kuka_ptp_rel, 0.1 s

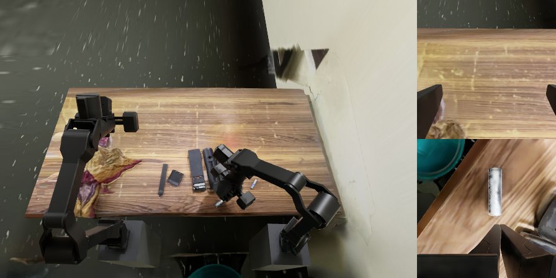R joints 46 94 59 -54 -13 -84, 168 -85 54, -15 17 -97, 77 64 -1, 0. L joints 0 70 74 -45 -1 -1, 350 309 289, 76 1 -64, 2 -100 1, 86. Camera -127 -8 972, 50 0 -86, 2 -100 1

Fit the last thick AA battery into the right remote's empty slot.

R: PTP_REL {A1 0.03, A2 -0.27, A3 -0.30, A4 0.16, A5 0.15, A6 0.45}
